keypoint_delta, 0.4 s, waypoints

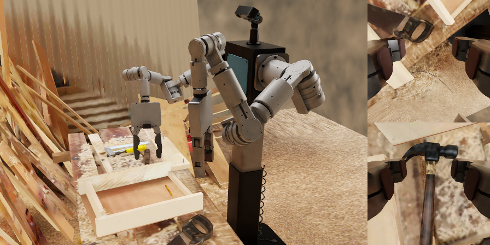R -185 839 1781, 5 90 -43, -99 0 -13, 101. L 78 642 1278, 7 100 5, 36 -7 93, 102. Camera 908, 0 34 94, 100 0 0

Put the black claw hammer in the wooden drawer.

R499512505471500494520500509
